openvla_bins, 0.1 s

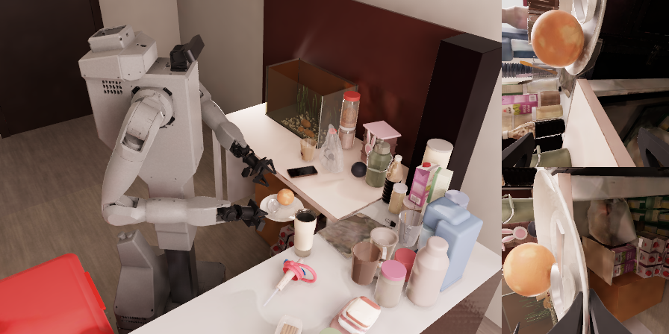R 63 206 1929, 78 12 62, -39 86 32, 5. L 93 56 2093, 67 66 -33, -36 68 64, 84. Camera 1341, 0 -83 -56

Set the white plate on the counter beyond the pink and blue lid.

119 133 122 128 134 132 0 131 124 136 117 117 124 255
